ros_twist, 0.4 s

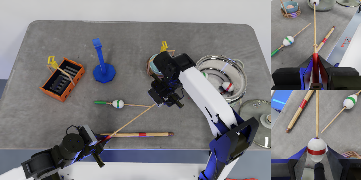R 310 -120 152, -4 9 -100, 81 59 2, 41. L 151 96 132, 47 -64 -61, -80 -60 0, 13. Camera -6 -1 852, 45 -1 -89, 1 -100 2

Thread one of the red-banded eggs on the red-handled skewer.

right_twist: {linear: {x: -0.007, y: 0.010, z: -0.001}, angular: {x: 0.00, y: 0.00, z: 0.00}}
right_gripper: {position: 0.035}
left_twist: {linear: {x: 0.000, y: 0.000, z: 0.000}, angular: {x: 0.00, y: 0.00, z: 0.00}}
left_gripper: {position: 0.000}
